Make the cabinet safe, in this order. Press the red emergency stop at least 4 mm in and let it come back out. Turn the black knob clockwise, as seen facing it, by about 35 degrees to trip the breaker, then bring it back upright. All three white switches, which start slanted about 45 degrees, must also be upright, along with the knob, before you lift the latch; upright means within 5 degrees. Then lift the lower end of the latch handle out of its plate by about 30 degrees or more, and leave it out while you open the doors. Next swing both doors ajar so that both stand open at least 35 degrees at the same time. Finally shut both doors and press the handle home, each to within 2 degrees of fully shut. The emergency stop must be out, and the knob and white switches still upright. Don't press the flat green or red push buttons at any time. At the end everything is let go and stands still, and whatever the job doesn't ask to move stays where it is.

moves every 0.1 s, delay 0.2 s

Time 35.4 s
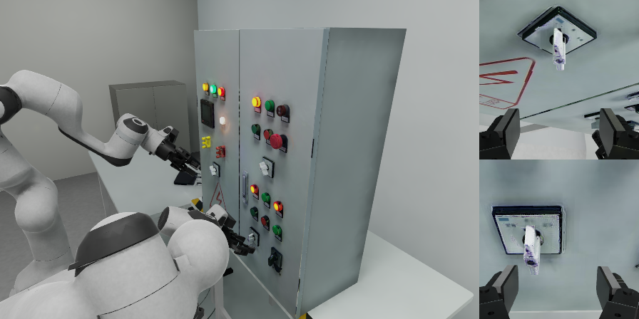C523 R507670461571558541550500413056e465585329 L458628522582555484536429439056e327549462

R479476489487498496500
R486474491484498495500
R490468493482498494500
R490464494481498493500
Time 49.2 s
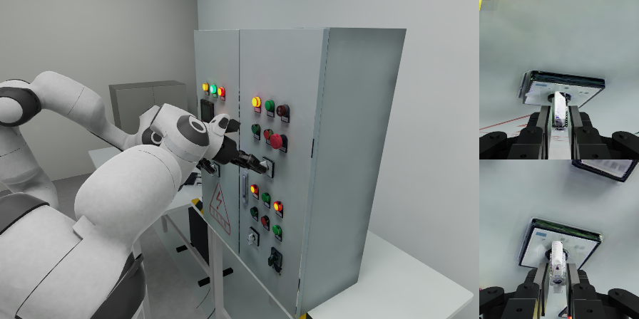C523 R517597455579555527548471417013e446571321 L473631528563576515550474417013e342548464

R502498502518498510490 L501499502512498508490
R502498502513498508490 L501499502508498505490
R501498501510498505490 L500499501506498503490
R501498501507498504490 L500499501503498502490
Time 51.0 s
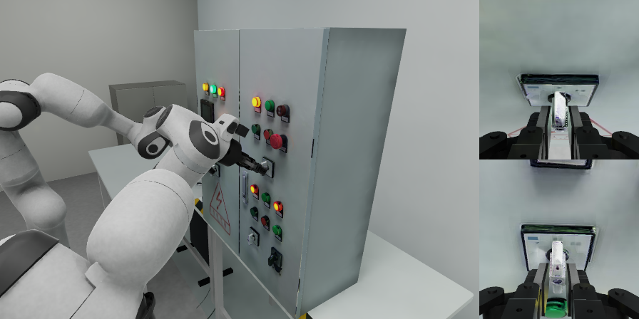C523 R517597455571558540551497414013e450579315 L473631528553579530552497415013e344548459

R500498500504499502532
R494497496504499502532
R487497490503499501522
R479497484502499501510
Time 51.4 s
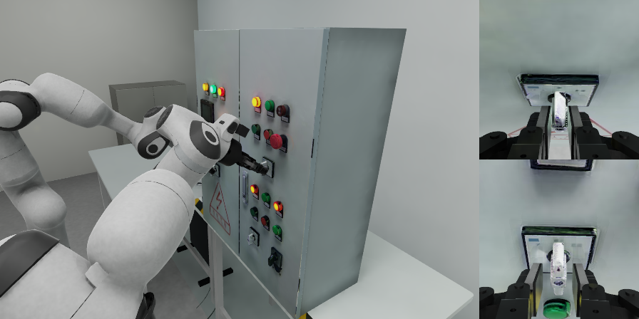C523 R517597456571558541551499414029e449579315 L473631528553579530552497415013e344548459

R473497479
R467502480
R463508482501499503500
R464517495501500503500
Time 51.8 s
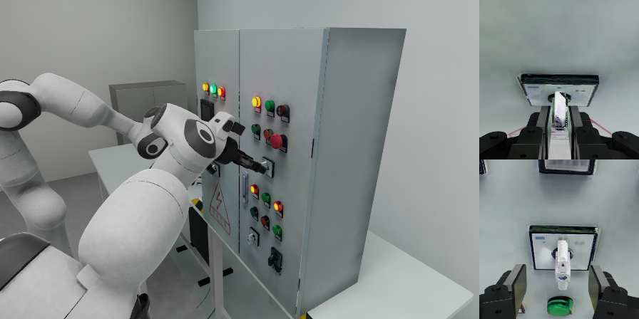C523 R513595455571556542552499414045e448578313 L473631528553579531553498415013e344548459

R466523508501500503500
R469527518
R473527526
R477527531
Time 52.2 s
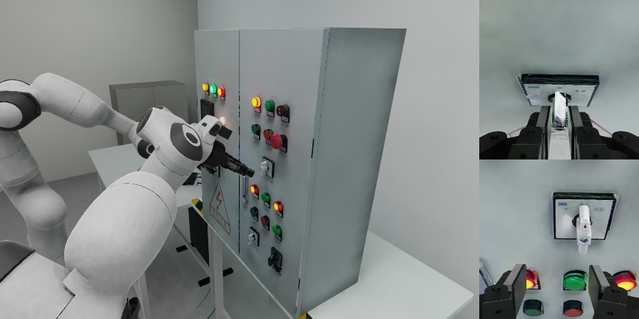C523 R503599456569557544553501415045e447578312 L473631528553579531553497415013e344548459

R480527534
R482526535498502497500
R483524535498502497500
R485522535499502497500
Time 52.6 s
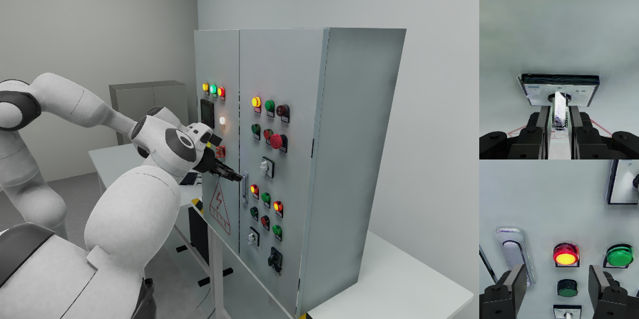C523 R496606465567559545554503416045e450576318 L473631528553579531553497415013e344548459

R487520535499502497500
R493512526500502496500
R498510525500502496500
R502508523500502497500
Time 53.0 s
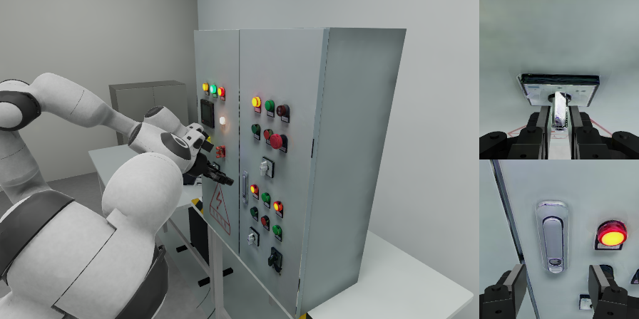C523 R489614475567560544553502416045e451571328 L473631528553579531553497415013e344548459

R504505518500501497500
R508504518
R511502517501501497500
R511501514
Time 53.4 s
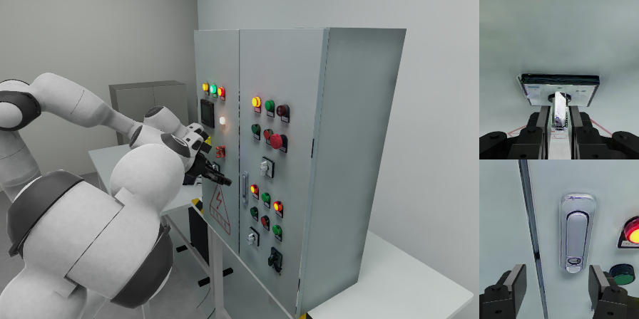C523 R489618481568559543553501415045e452568336 L473631528553579531553497415013e344548459

R511501512
R510500511
R510499510
R508499508
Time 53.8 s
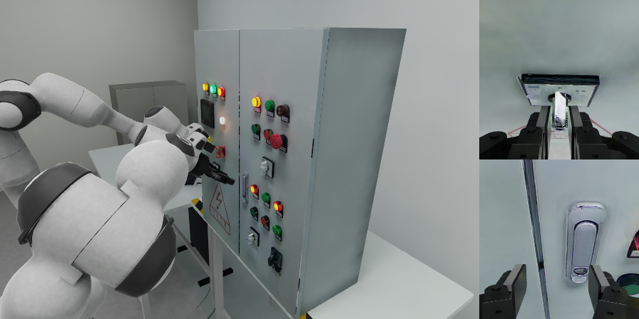C523 R491618484569559542552501415045e452567340 L473631528553579531553497415013e344548459

R508499508
R508499508
R509499508
R508499507
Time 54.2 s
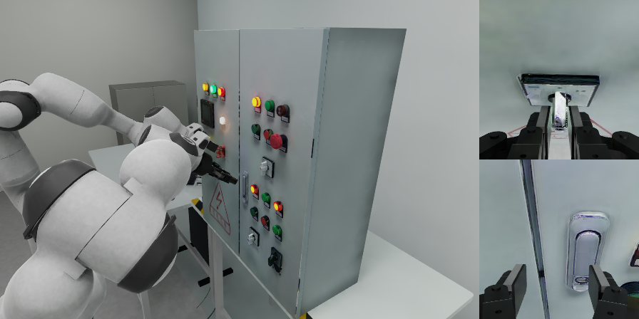C523 R493618486569559542552501414045e452567341 L473631528553579531553497415013e344548459

R506499506
R503499504
R502499503
R501500503
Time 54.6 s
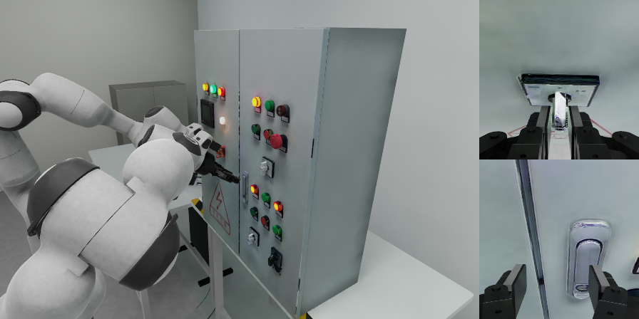C523 R495618487569559542551501414045e453567343 L473631528553579531553497415013e344548459

R502500503
R502500503
R502500503
R501499503
R501499503
R501499502
R501500502
R501500502
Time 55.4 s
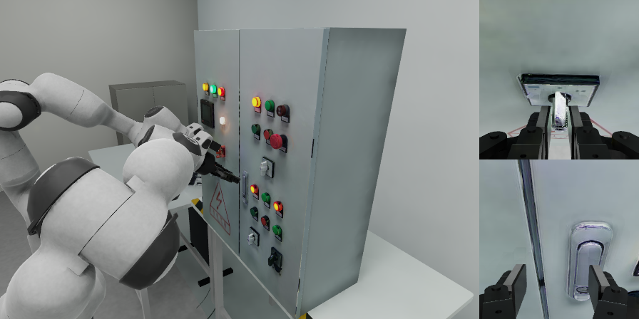C523 R495618487569558542552501414045e453567343 L473631528553579530553497415013e344548459

R501500502
R501500502
R501499502
hold
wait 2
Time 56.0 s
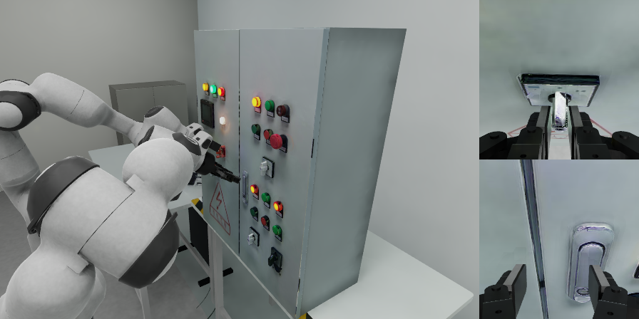C523 R496618487570558543552500415045e453567343 L473631528553579531553497415013e344548459

hold
hold
hold
R503500501
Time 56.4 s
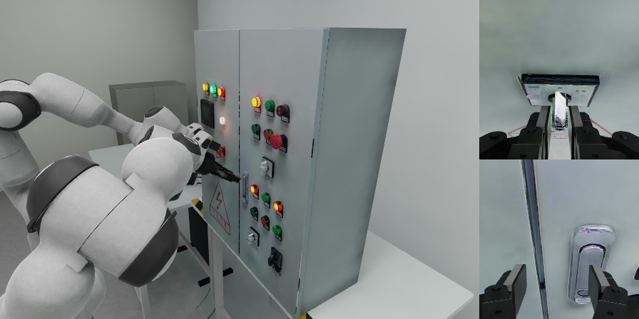C523 R496618488570557543552500415045e452566344 L473631528553579530553497415013e344548459

R505500502
R507500503
R507499504
R506499504
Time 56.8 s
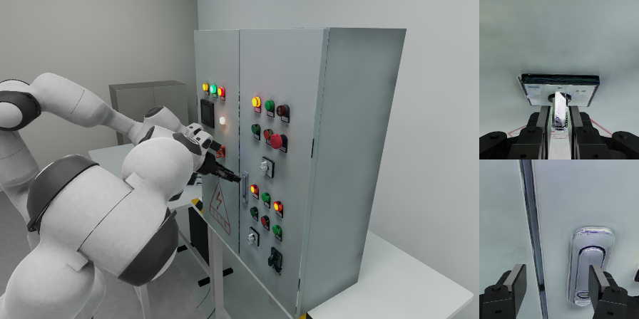C523 R496618488570557543552500414045e452566344 L473631528553579530553497415013e344548459

R505499504
R505500503
R504500503
R504500502
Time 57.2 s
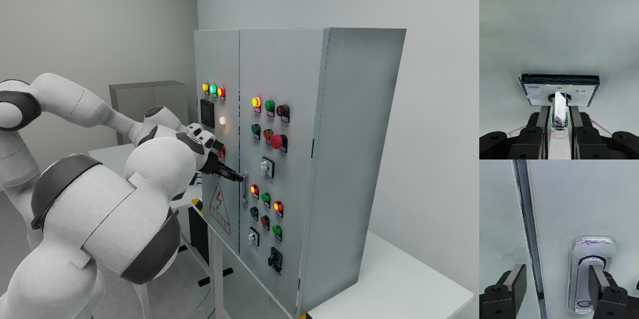C523 R498618489570557543551501414045e453566345 L473631528553579530553497415013e344548459

R503500502
R503500502
R502500501
R502500501
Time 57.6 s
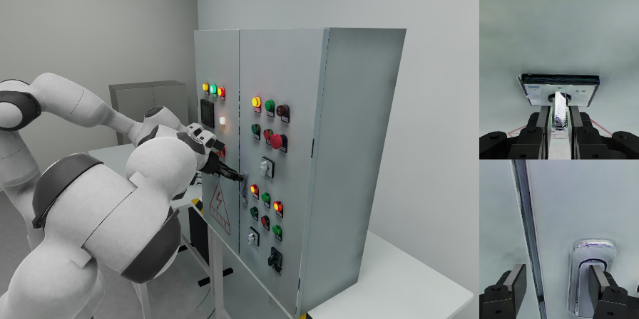C523 R499618489570557542551501414045e453566345 L473631528553579531553497415013e344548459

R502500501
R502500501
R502500501
R502500501
R502500501
R502500501
R502500501
R502500501
R497499497
R493499492
R490500486
R488502479500499498500
R489507473502499496500
R492513468503500495500
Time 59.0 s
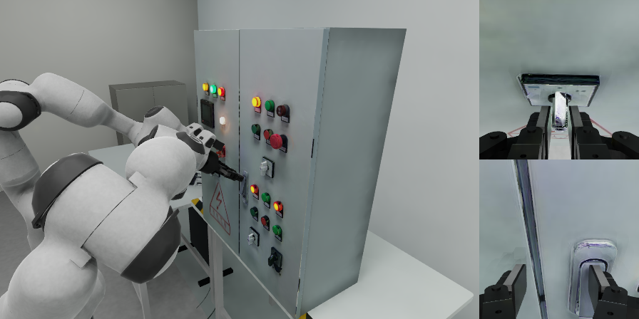C523 R498618489570557543551501414045e452566345 L473631528553579530553497415013e344548459

R494520471505500494500
R494524476506500494500
R492518482505499496500
R494517489505499497500
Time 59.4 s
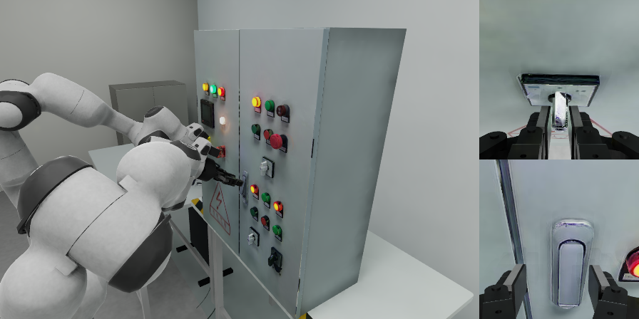C523 R498622483575549544552498414045e451566341 L473631528553579530553497415013e344548459

R496514493505500497500
R498511495505500498500
R499510497503500500500
R500507500
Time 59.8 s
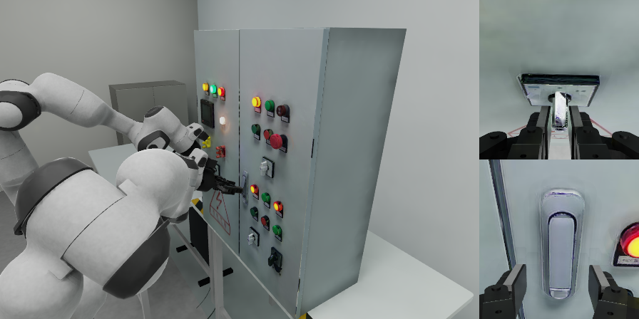C523 R498626482577544546552498415045e450566339 L473631528553579530553497415013e344548459

R501505502502500500500
R502503504
R503502505
R504501505
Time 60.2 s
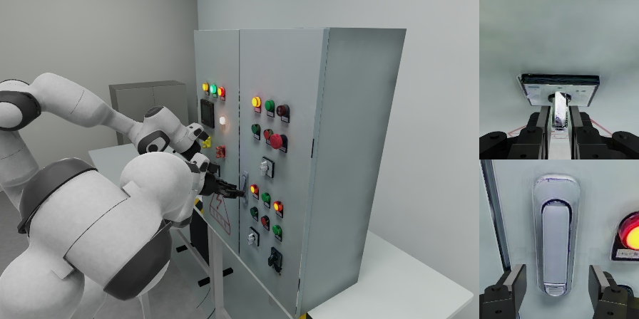C523 R500629481577543547553498415045e451567340 L473631528553579530553497415013e344548459

R502499503
R500498502
R498498501
R497499500
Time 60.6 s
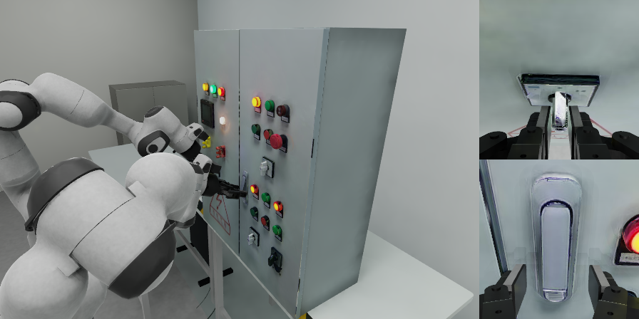C523 R501629483577543547553498415045e452567341 L473631528553579530553497415013e344548459

R496499500
R496499500
R496499500
R496499500
R497499500
R497499500
R497499499
R498499499
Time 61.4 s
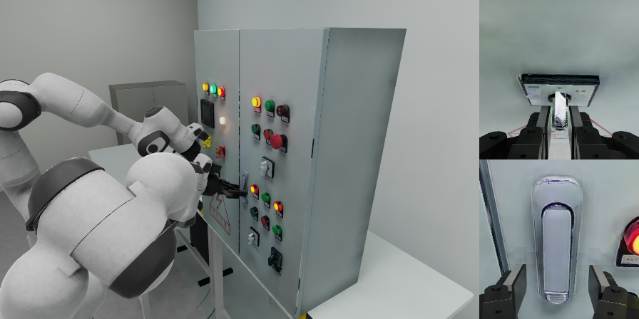C523 R501629483577543547553499415045e452567341 L473631528553579530553497415013e344548459

R498499499
R498499499
R498499499
R498499499
R498499499
R498499499
R498500499
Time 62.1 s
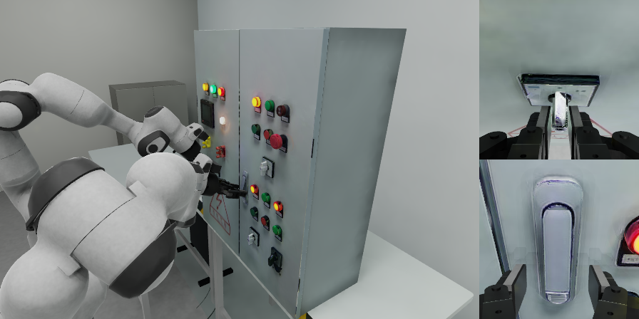C523 R501629483577543547553500415045e452567341 L473631528553579530553497415013e344548459

R499500498
R499501498
R499501497
R500501498500501500460
R500501498500501500460
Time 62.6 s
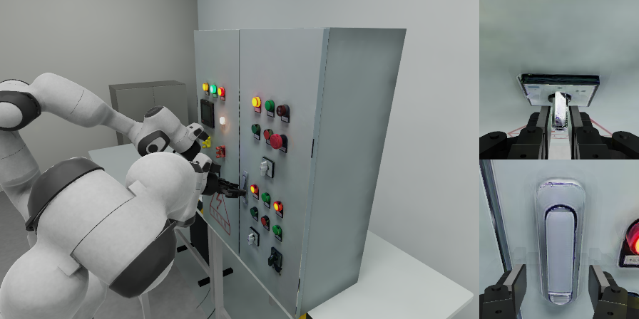C523 R501629483577542548553500415045e452567341 L473631528553579530553497415013e344548459

R500502498500501500460
R500502498500501500471
R498501499500500501482
R499501499500500501481
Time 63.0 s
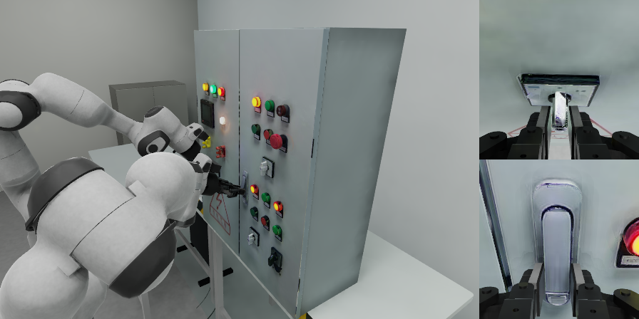C523 R501629483577542547552500415018e452567341 L473631528553579530553497415013e344548459

R498501499498500504481
R497500499496500507490
R495499497493500512490
R493497496490500516490
R492496495489499519490
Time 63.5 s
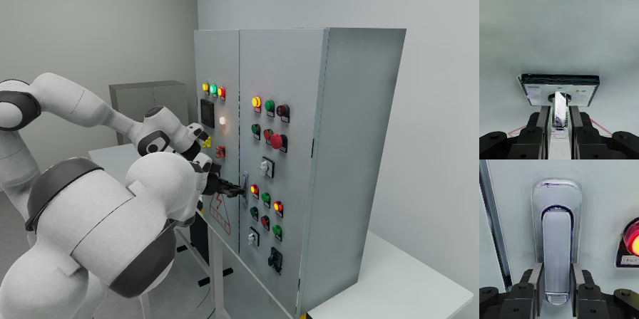C523 R501628483577545546551500414018e452567341 L473631528553579530553497415013e344548459

R491495495489499520490
R491494495489498521490
R491493495489498521490
R492493495491498518490
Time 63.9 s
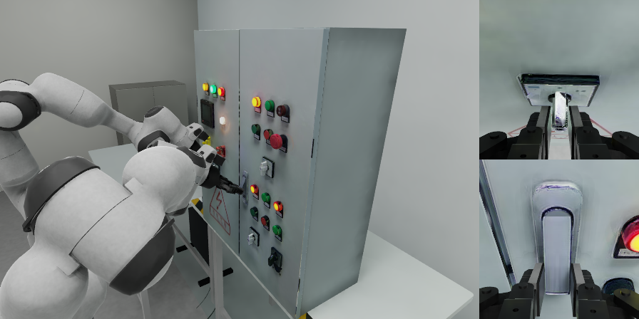C523 R500628482570559540550499414018e452566341 L473631528553579530553497415013e344548459

R493493496493498516490
R494494497495498513490
R495494497496498511490
R496495498498498509490
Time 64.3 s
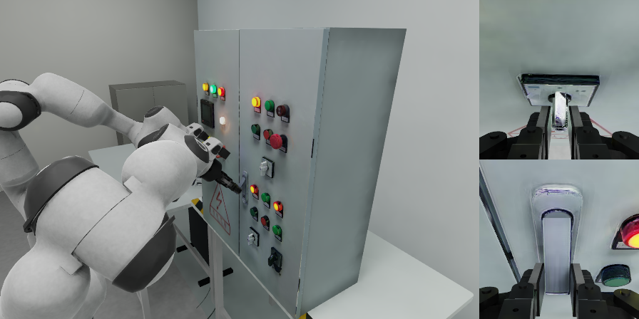C523 R498626481561572534550498414018e452566342 L473631528553579530553497415013e344548459

R496495498499498507490
R497495498499498507490
R497495498499498507490
R497495498499498507490
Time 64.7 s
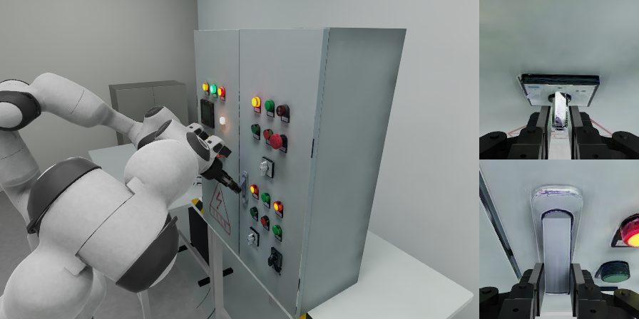C523 R498626481560573533550498414018e453567342 L473631528553579530553497415013e344548459

R497496498499498507490
R497496498499498506490
R497496499500498506490
R497496499500498505490
R498496499500498505490
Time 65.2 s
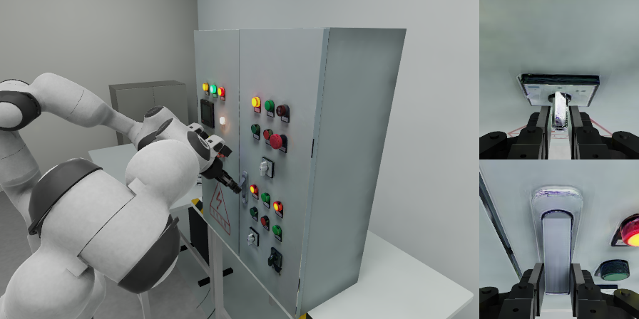C523 R498626481559574532550498414018e453567342 L473631528553579530553497415013e344548459

R498496499500498505490
R498496499500498505490
R498496499500498505490
R498496499500498505490
R498496499500498504490
R498496499501499504490
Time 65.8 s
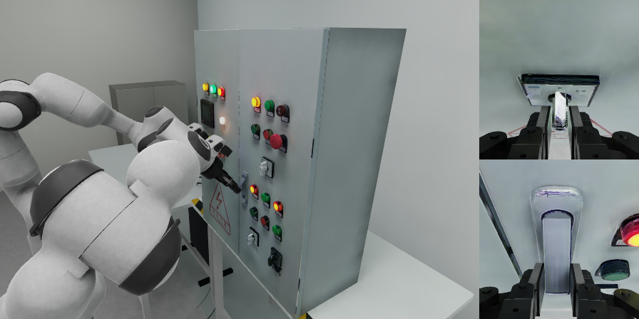C523 R498626480558575532551498414018e454568342 L473631528553579530553497415013e344548459

R499496500
R499496500
R499496501
R499496501
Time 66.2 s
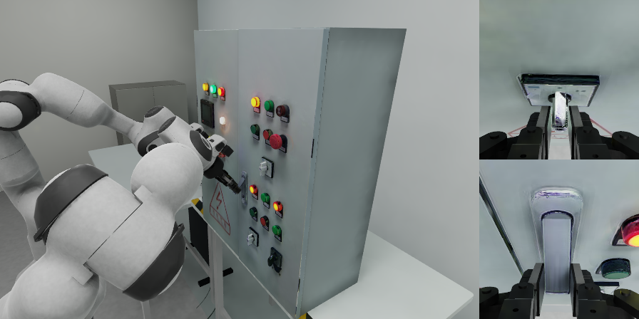C523 R497626480555576533552499415018e455569341 L473631528553579530553497415013e344548459

R499496501
R494499496502497500490 L495499498500504499490
R489501491503494499490 L489499496500507499490
R479501481503488499490 L481499493500512499490
R471501472503483499490 L474499491501516499490
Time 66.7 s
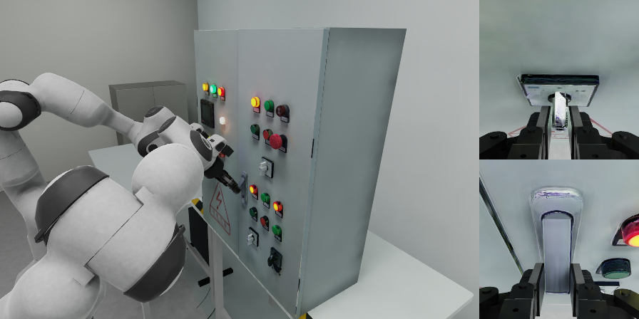C523 R497626480555577533553499415018e456571339 L472631528553579529551497414013e343548460

R466501464503480499490 L467499491502519500490
R464501460503478499490 L463499490502520500490
R466501457503478499490 L460499492502520499490
R468501456503478499490 L460499494502520499490
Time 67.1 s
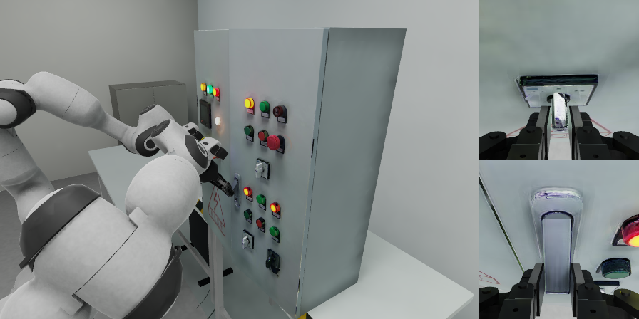C523 R490626474550577540563499422018e455574330 L468631526557580520538496408013e338548461

R470501455503478499490 L461499496501520499490
R472501454503478499490 L461499498501519498490
R475501452503478500490 L463499500501519498490
R478501454503480500490 L466499502501517497490
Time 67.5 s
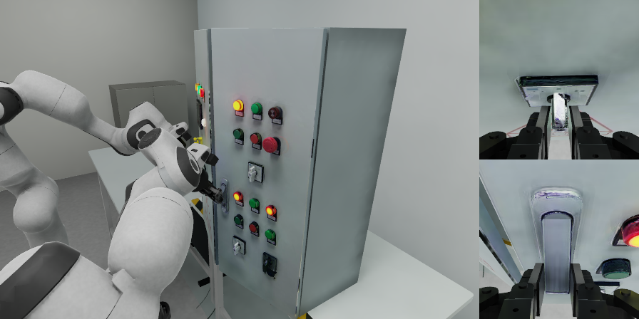C523 R481626461540577550579499438018e453587311 L458631525559581506515496401013e328549463

R484501464503484499490 L475499502501512497490
R487501468504487499490 L480499503501510496490
R490501472503489499490 L485499503501508496490
R491500475502490500490 L487499503500507497490
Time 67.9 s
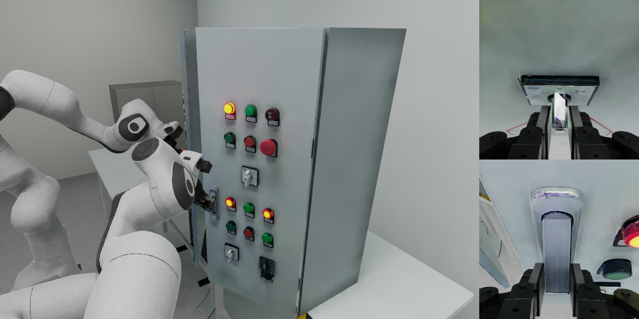C523 R476626451531576556588500452018e449598299 L450631525559581496498496400013e321550464

R492500477502491500490 L489498502500505497490
R494500481502494500490e476512481 L492498502500503497490
R495500484502495500490e474505483 L494498501500502497490
R495500486502496499490 L495498501499501497490
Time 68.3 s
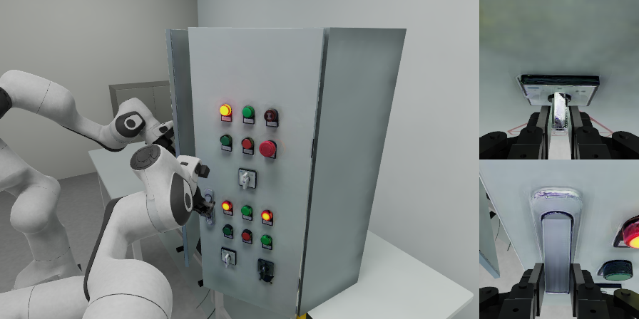C523 R474626444525576560592500461018e445607292 L446631526559580491488497401013e318550464

R496500487502496499490 L495498501499501498490
R496500488502497499490 L495498501499501498490
R497500490502497500490e476497488 L497498501
R497500490502498499490e475495489 L497498500499500498490
